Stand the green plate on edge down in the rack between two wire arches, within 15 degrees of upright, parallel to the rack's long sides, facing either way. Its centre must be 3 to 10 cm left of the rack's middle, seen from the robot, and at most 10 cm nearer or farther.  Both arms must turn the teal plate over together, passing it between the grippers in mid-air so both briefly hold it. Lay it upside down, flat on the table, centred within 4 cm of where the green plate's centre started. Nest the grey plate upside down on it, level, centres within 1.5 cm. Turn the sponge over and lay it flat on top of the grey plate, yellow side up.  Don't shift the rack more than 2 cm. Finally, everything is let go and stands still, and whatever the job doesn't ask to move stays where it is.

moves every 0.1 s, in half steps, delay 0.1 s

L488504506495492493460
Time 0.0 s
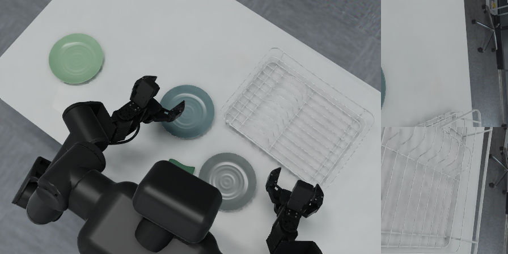C575 R583817305533560573591500459108e545799186 L491814368554557562574502433108e404803281

L475506510489486486460
L456514517484480481460e490488455
L443518522482476478460e482482454
L426526525483474481460
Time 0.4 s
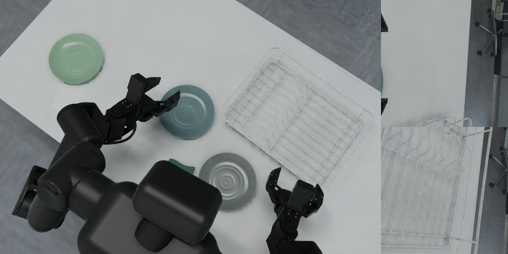C575 R583817305533560573591500459108e545799186 L485815371554555563581485443062e405802274

L424526526484476481464
L443520517488484488478
L441518516488484488491e465472481
L435518515487484485500e452464479
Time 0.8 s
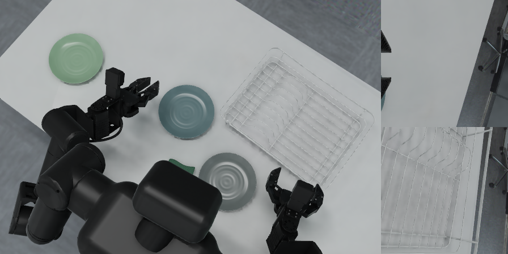C575 R583817305533560573591500459108e545799186 L475817375554554565584469455027e403799266

L421530518487482489500
L426526516488484488500
L426522516487484485500e467468482
L425522517488482488500e458462486
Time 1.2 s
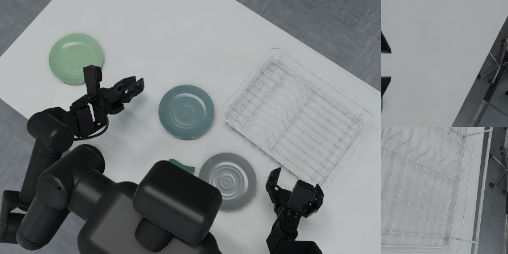C575 R583817305533560573591500459108e545799186 L462822377552555565585459466027e398795263

L421528511487484489500
L424526510488484488500
L423522512490484489500
L426520511490486489500e468468493
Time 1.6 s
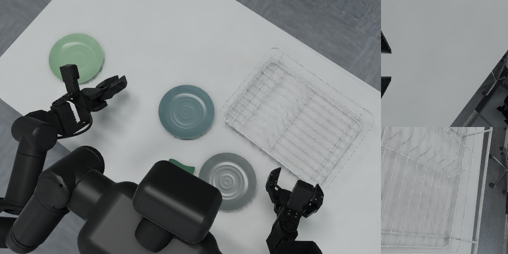C575 R583817305533560573591500459108e545799186 L448826380551555566583449479027e392789260

L422522509488484488500e462462495
L422526505487486489500
L424524506488486488500
L423522508490484489500
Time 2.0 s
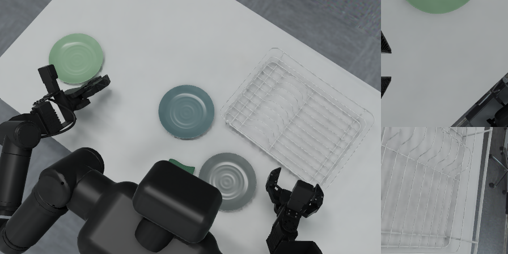C575 R583817305533560573591500459108e545799186 L434830382549555567579439492027e387784260

L427524505490484489500e478476500
L428522503489484486500e474472503
L424526501486486487500
L430522502488486488500
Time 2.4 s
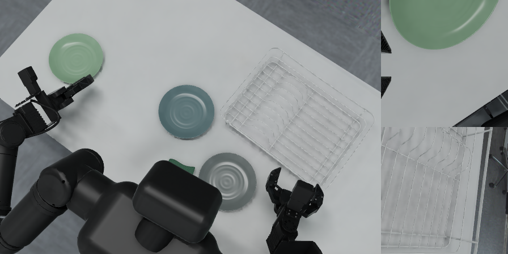C575 R583817305533560573591500459108e545799186 L420834383548555568573431505027e384781260

L433520501488484488500
L429522499487484485500
L445518500491488491500
L445516500490486489500
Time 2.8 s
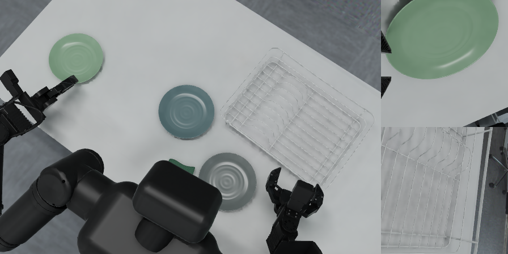C575 R583817305533560573591500459108e545799186 L407838383546556568564426518027e382779262

L447516499489486486500
L453516500491488491500
L465514499491490491500
L465512499490488489500
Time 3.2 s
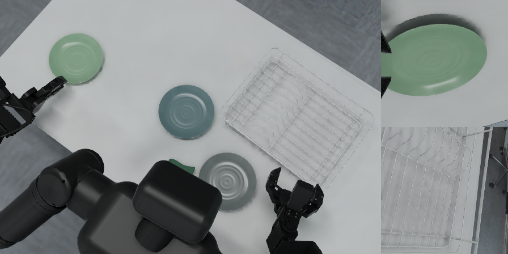C575 R583817305533560573591500459108e545799186 L398840383545557568556422528027e380778264

L464512501492488489500
L473512500494488490500
L479510501493490492500
L484508501493492492500e494494508
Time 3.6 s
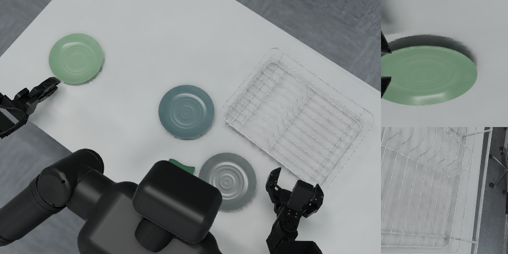C575 R583817305533560573591500459108e545799186 L392843383544558569546420538027e379778266

L486508502493492492500
L487510498494494495500
L489510499491490491500
L492512503489486486500
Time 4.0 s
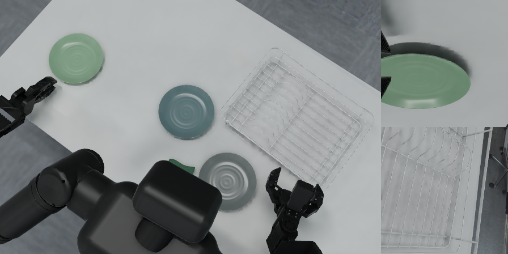C575 R583817305533560573591500459108e545799186 L389843383544558568539419544027e379778268

L493512505491486487500
L496508505495492493500
L499504502
hold
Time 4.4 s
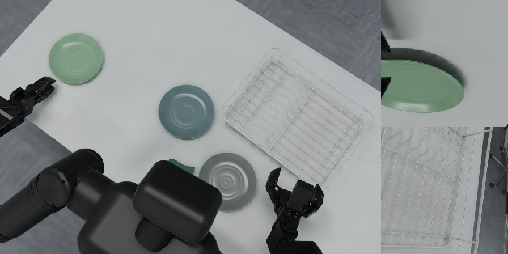C575 R583817305533560573591500459108e545799186 L389845384543559569531419550027e379779268

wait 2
L505506509
L508510515
L514520522
L515528525
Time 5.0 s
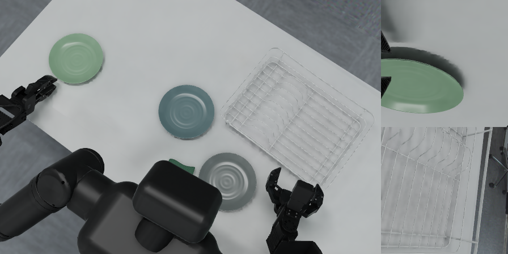C575 R583817305533560573591500459108e545799186 L390846386543559569531419550027e379780270

L516522523500500500495
L514516522500500500495
L512512517500500500488
L509512513500500500490
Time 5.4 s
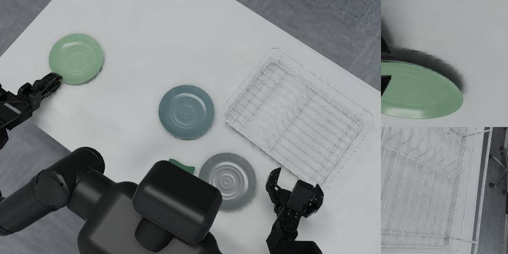C575 R583817305533560573591500459108e545799186 L392850390543559569531419550022e380782274

L504512506500500500479
L501512503500500500484
L500506500500500500491
hold
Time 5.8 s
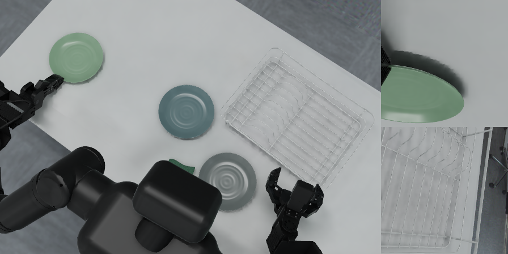C575 R583817305533560573591500459108e545799186 L393853392543559569531419550002e380783275

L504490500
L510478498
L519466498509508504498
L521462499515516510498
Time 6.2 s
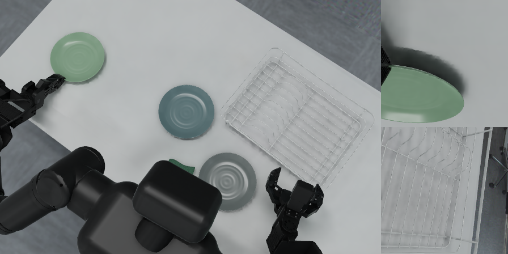C575 R583817305533560573591500459108e545799186 L395849392543558569533419548002e381783274

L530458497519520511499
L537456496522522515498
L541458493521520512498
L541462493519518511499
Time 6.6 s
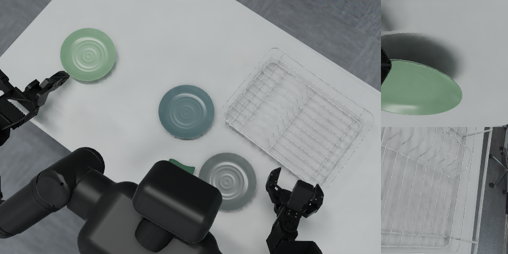C575 R583817305533560573591500459108e545799186 L401842391547553570545417533000e380782271

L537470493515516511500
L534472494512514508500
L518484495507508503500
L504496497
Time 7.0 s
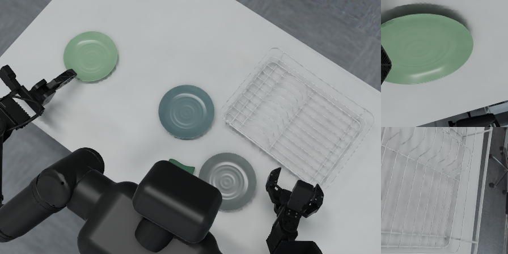C575 R583817305533560573591500459108e545799186 L409836390552549570553417519000e381781269

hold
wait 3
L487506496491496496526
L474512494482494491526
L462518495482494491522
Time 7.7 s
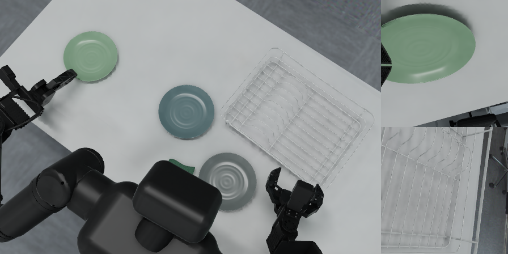C575 R583817305533560573591500459108e545799186 L408837390552551569551417523011e380781269

L462518495486494493508
L469518494487496496500
L476514495488496497500
L481512498491496496500
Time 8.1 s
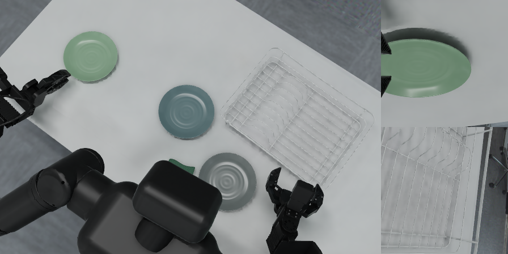C575 R583817305533560573591500459108e545799186 L401840389553555565546417533025e377778273

L484512497491498496500
L487510496493498497500
L493508497
L495512497491498496500
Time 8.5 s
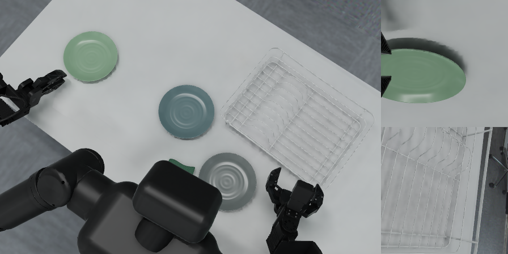C575 R583817305533560573591500459108e545799186 L398841389553556564543418538025e375777276

L496514500487498494500
L496512503489498495500
L500508500495498497500
L502504501
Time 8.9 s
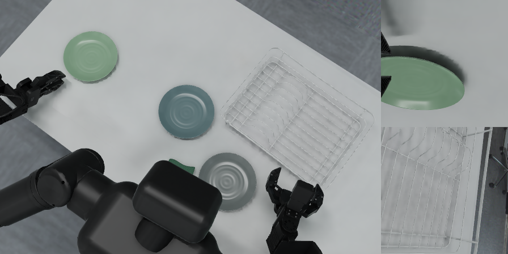C575 R583817305533560573591500459108e545799186 L397843388554559561539419544025e375776278

hold
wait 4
L506510510
L511522519
L516528523
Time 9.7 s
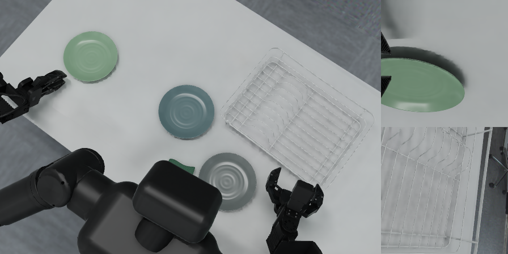C575 R583817305533560573591500459108e545799186 L398845390553559560539419544025e375777280

L516524521
L513516515
L509512513
L509512513
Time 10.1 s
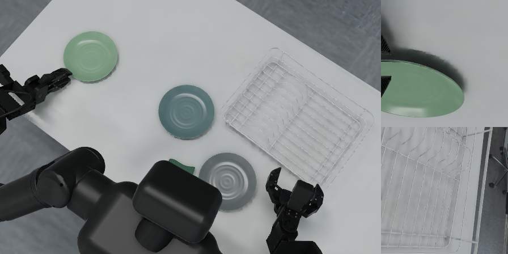C575 R583817305533560573591500459108e545799186 L401849393554559560539419544025e376779283

L510510511
L508508511500500500489
L506508510500500500489
L505506507500500500491
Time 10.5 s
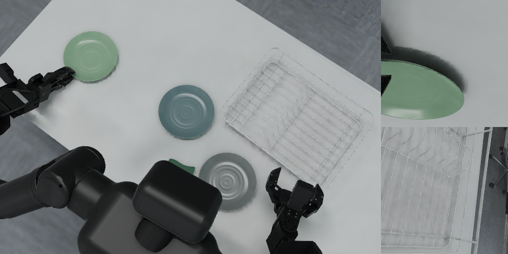C575 R583817305533560573591500459108e545799186 L403851396554559560539419544018e377780285

L501508503500500500482
L498510499500500500484
L498508499500500500491
hold
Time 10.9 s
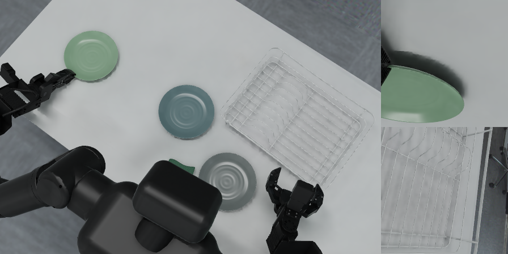C575 R583817305533560573591500459108e545799186 L403853396554559560539419544002e377781286

hold
hold
L503488499
L510474498
L519460498511510505498
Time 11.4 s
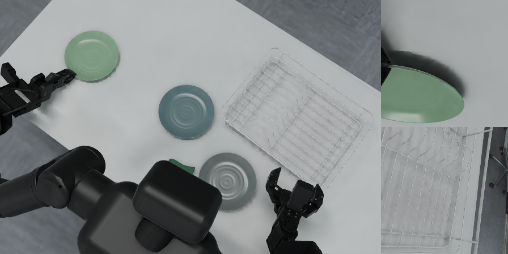C575 R583817305533560573591500459108e545799186 L404852396554559560539420545002e377781286

L525456499520518509498
L529458496520518509498
L531464495518516509498
L518478495511510505498
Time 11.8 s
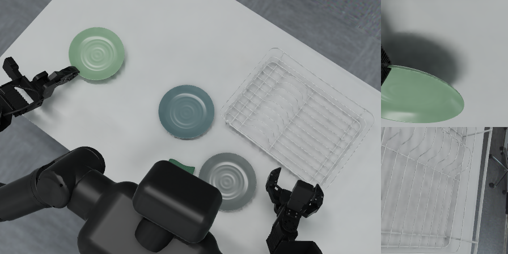C575 R583817305533560573591500459108e545799186 L409845395556556561549418531002e377780283

L505488498
L498496499
hold
hold
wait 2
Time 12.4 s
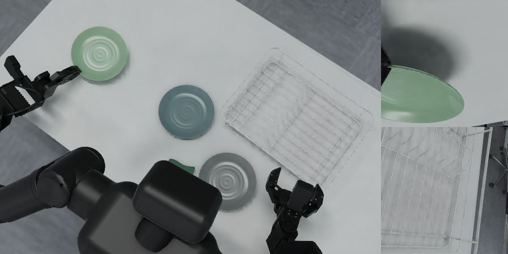C575 R583817305533560573591500459108e544799186 L410843395557555561551418527002e376779282

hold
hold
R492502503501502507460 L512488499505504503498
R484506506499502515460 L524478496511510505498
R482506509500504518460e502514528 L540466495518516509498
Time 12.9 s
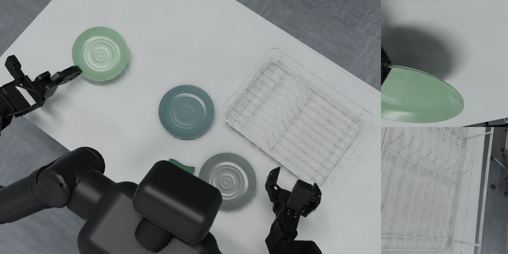C575 R581818305531562572591503459096e544800188 L412841394558554561552418523002e377779281

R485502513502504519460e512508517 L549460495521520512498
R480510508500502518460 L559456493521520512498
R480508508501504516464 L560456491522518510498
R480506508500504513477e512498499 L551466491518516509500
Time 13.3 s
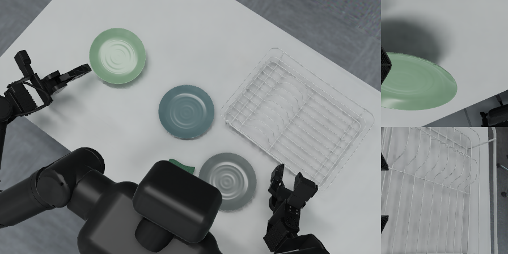C575 R576820307524565572589515457043e544802192 L423833393562550560560420504000e377779278

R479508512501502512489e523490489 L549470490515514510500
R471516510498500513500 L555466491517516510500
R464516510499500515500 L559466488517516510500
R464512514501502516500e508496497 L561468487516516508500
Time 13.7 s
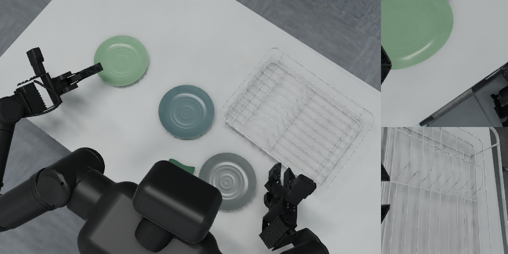C575 R571821309519567572586524456026e545802193 L434826391566547559565425487000e377779276

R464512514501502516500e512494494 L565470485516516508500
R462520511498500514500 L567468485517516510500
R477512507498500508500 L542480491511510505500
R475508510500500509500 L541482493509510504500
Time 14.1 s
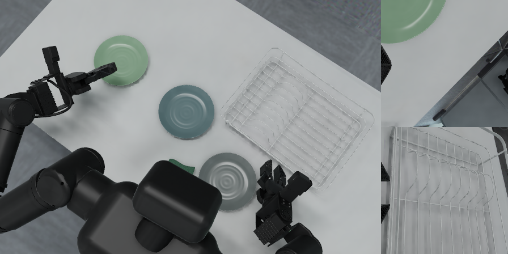C575 R565824311513568572583532454026e545802193 L446820388569545556567432471000e378780275

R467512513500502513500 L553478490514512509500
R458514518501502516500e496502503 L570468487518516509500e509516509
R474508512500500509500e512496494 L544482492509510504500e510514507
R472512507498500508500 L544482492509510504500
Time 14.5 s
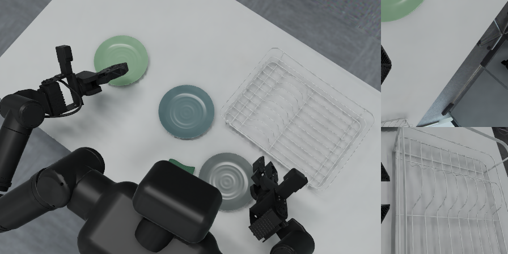C575 R559825314508569572580539454026e543803195 L455815386572543554568438460000e379781276

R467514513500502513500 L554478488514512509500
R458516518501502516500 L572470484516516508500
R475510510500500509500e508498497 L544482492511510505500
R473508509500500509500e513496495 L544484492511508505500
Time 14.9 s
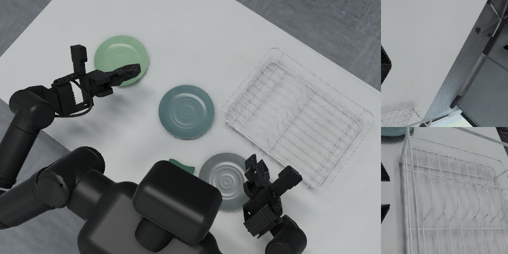C575 R553828316504569572576545453026e541804195 L466811383574542552566445449000e379783279

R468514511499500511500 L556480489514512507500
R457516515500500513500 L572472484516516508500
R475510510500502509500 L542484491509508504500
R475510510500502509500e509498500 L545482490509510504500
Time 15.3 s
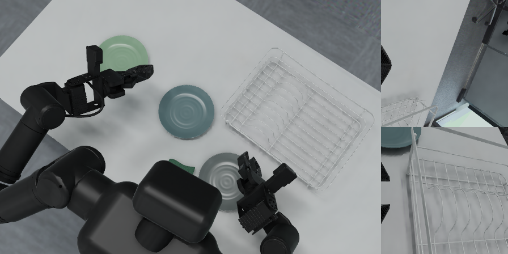C575 R547830318499569572572551453026e541804196 L476807381576542549565454439000e380784283

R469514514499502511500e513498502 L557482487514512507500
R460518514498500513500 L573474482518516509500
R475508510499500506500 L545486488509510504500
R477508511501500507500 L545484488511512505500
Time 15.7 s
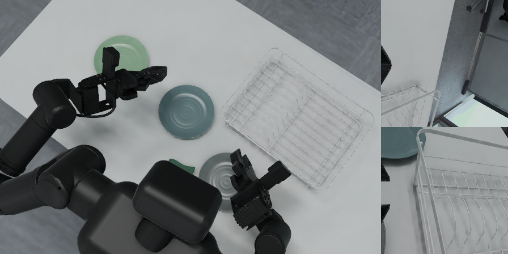C575 R541832321495569572568555452026e541804196 L486804378578541547561462431000e380784289

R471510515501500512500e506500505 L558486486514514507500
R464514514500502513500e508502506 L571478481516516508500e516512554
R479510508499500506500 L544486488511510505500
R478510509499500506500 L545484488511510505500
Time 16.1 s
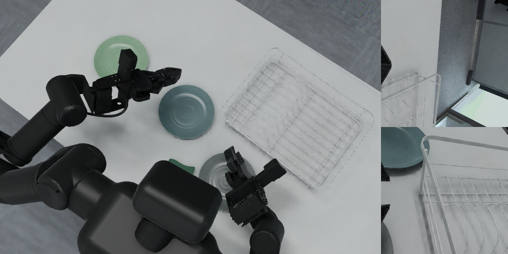C575 R536834323491568572563560451026e540805197 L497801375580541543556472422000e382785298

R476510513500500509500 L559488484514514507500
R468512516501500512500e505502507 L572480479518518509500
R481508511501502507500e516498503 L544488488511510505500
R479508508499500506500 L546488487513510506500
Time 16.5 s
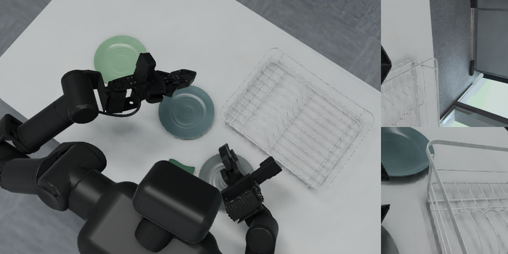C575 R532836326487567573559564451026e540805198 L507798372582541540550482415000e385786308

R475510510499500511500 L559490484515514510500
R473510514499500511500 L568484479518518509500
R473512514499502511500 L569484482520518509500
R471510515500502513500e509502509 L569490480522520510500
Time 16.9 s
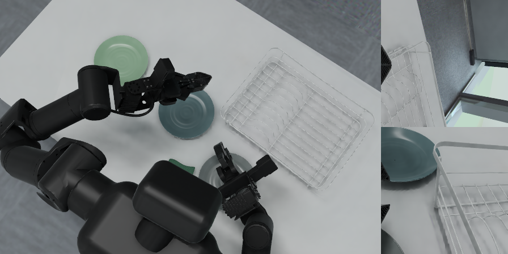C575 R527838328483567572555567450026e540806199 L519796368583542536542494409000e390786319

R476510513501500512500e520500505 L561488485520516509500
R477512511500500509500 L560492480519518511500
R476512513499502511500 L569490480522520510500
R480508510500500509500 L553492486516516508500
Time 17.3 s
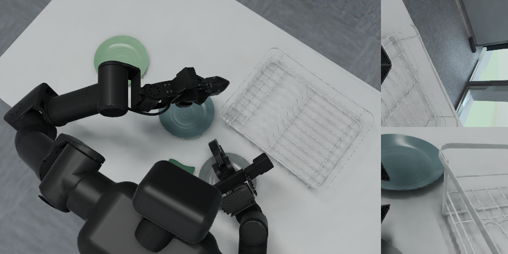C575 R522840330479565573548572450026e540806201 L531795364584544531530510405000e401786331

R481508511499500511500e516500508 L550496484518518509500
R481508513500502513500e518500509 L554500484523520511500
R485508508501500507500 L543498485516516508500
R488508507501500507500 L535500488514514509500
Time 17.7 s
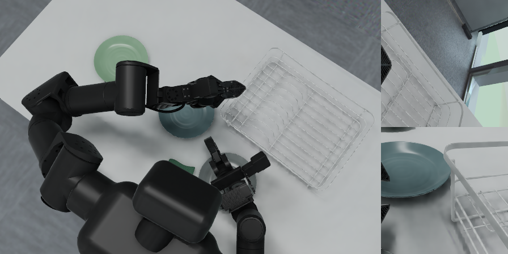C575 R519842332475563573542575450026e541807202 L541795360585546526516524404000e410784339

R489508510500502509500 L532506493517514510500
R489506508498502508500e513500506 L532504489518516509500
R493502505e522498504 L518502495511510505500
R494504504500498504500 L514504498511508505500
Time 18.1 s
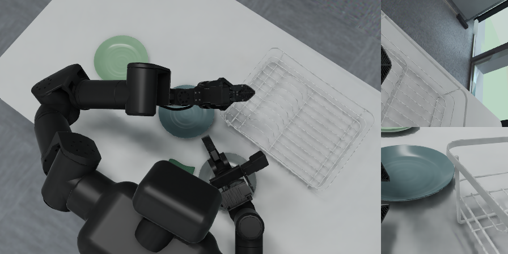C575 R517843334472562573537577449026e542807203 L547795358585548522505535406000e416781345

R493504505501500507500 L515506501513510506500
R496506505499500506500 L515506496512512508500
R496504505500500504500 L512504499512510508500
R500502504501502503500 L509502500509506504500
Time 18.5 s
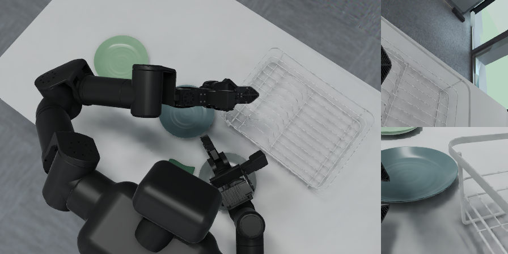C575 R515844335469561573534579449026e543807204 L550796356584551519495543410000e418777348

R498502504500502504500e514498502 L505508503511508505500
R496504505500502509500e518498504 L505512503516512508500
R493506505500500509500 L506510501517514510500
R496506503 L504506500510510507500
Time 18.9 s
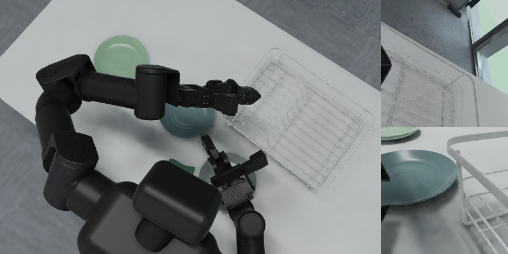C575 R514844336467559574530581449026e545807204 L551798356583553518487549414000e419774350

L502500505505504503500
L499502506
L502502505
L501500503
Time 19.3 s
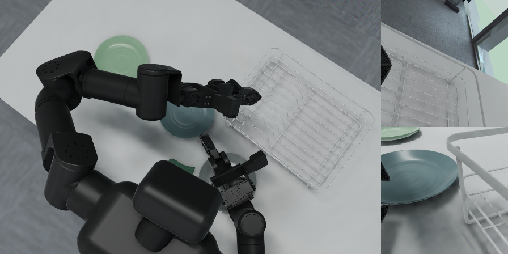C575 R514844336467559574529581449026e545807204 L552798356582554517483552416000e420772352

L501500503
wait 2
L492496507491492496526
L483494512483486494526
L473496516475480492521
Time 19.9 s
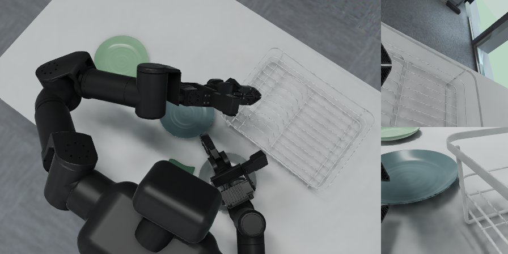C575 R514844336467559574529581449026e545807204 L551798357583554517486548414011e419773351

L467494518471476491508
L458494522471476491500
L453494524472476489500
L441498530471474491500
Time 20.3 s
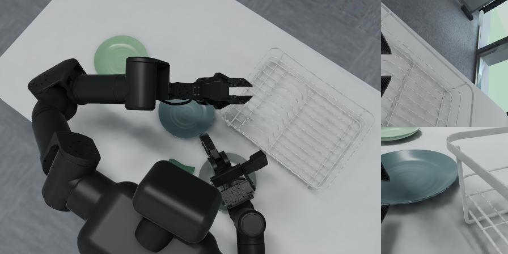C575 R514844336467559574529581449026e545807204 L543796360583552520506528404025e412779344

L435502529471476491500
L429502533473476492500
L428508530475478492500
L447506523483484494500
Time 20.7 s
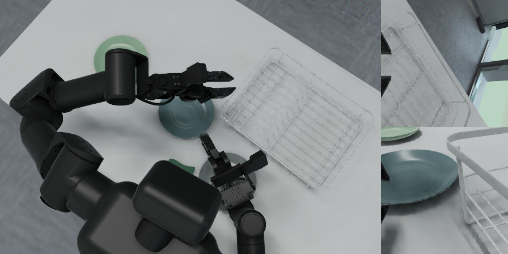C575 R514844336467559574529581449026e545807204 L531796365583551522520509403025e403781337

L446510521484484497500
L437510521480484495500
L437512525483484494500
L438516523482484496500
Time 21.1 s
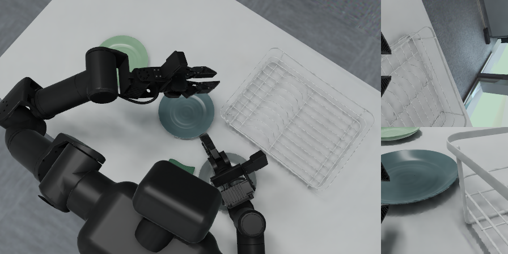C575 R514844336467559574529581449026e545807204 L520797369583550525531496405025e393780329

L432520521478484494500
L428518525480482495500
L427522523480482495500
L427522523480484495500e479514441
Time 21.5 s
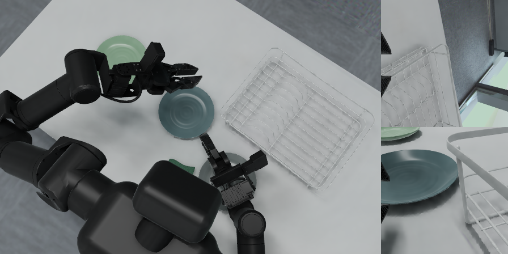C575 R514844336467559574529581449026e545807204 L507800373583550527540481410025e385779319

L427524523480484495500
L429522524482484496500
L428526521482484496500
L429526519482486496500
